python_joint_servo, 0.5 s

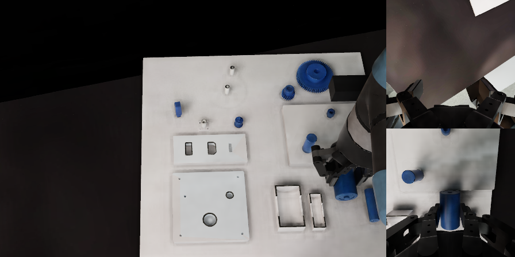R joints -203 -84 134 -140 -90 -6, 417 -285 39, 0 0 -100, -30 -95 0, 31. L joints -205 -117 115 -88 -91 17, 323 246 308, -1 -2 -100, -66 -75 2, 85. Camera 186 35 789, 45 -15 -88, -32 -95 0
right.servo_j([-3.550, -1.467, 2.342, -2.450, -1.572, -0.107])
right.gripper.move(0.031)
left.servo_j([-3.570, -2.047, 2.013, -1.536, -1.589, 0.295])
left.gripper.move(0.085)

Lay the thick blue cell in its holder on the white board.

right.servo_j([-3.550, -1.481, 2.340, -2.434, -1.572, -0.107])
right.gripper.move(0.000)
